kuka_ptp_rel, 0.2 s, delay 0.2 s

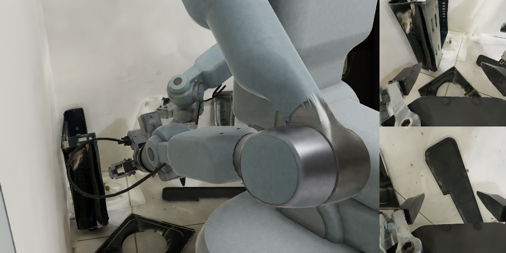R joints -4 71 -77 78 127 -41 50, 358 -41 73, -8 -2 -100, 46 -89 -2, 95. L joints 116 -75 -31 -124 -10 15 1, 297 212 230, 80 -13 -58, -16 -99 0, 101. Camera -484 672 762, 69 -59 -42, -65 -76 0

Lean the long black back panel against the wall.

R: PTP_REL {A1 2.13, A2 -0.92, A3 -4.66, A4 2.02, A5 -4.48, A6 1.67, A7 -5.53}
R: GRIP(96.1)
